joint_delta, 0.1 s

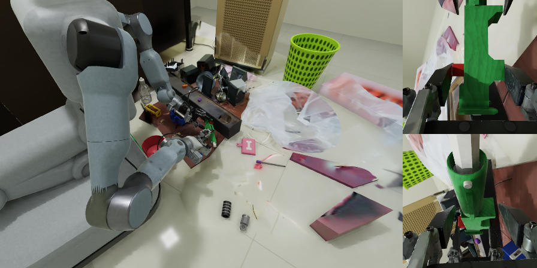R joints -89 58 1 100 130 16 -10, 373 -157 140, 87 22 -44, -48 17 -86, 57. L joints -1 -70 113 -74 -7 -7 -41, 419 -98 133, 36 -86 -37, -49 16 -86, 57. Camera -97 -660 893, 43 53 -74, 77 -63 0

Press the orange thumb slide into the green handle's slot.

R499501500500500501500457 L500500500500500500500460
